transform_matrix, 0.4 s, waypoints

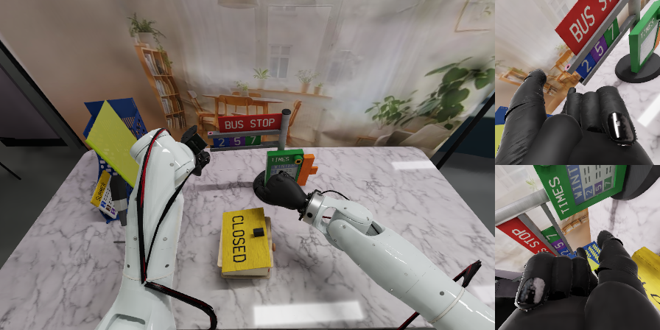R 492 -76 195, 55 39 -74, -32 -72 -62, 41, tips 11 -111 202, 15 -166 200, -3 -121 122, 12 -123 89, 27 -118 103. L 578 121 293, 99 -15 6, 6 -5 -100, 59, tips -31 98 222, -30 168 205, -22 118 121, -8 119 114, 8 117 107. Camera 90 -12 704, 68 0 -73, 0 -100 0
right matrix: 0.769 -0.317 0.555 0.492 -0.577 -0.717 0.390 -0.076 0.274 -0.620 -0.735 0.195; gripper: 0.041; thumb: 0.011 -0.111 0.202; index: 0.015 -0.166 0.200; middle: -0.003 -0.121 0.122; ring: 0.012 -0.123 0.089; little: 0.027 -0.118 0.103
left matrix: -0.156 0.055 0.986 0.578 -0.987 -0.050 -0.153 0.121 0.041 -0.997 0.062 0.293; gripper: 0.059; thumb: -0.031 0.098 0.222; index: -0.030 0.168 0.205; middle: -0.022 0.118 0.121; ring: -0.008 0.119 0.114; little: 0.008 0.117 0.107

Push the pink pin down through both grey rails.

right matrix: 0.754 -0.331 0.567 0.511 -0.544 -0.799 0.258 -0.122 0.368 -0.503 -0.782 0.172; gripper: 0.027; thumb: 0.015 -0.116 0.200; index: 0.017 -0.161 0.198
left matrix: -0.260 0.067 0.963 0.570 -0.962 0.062 -0.264 0.134 -0.078 -0.996 0.049 0.278; gripper: 0.061; thumb: -0.030 0.099 0.222; index: -0.030 0.167 0.205
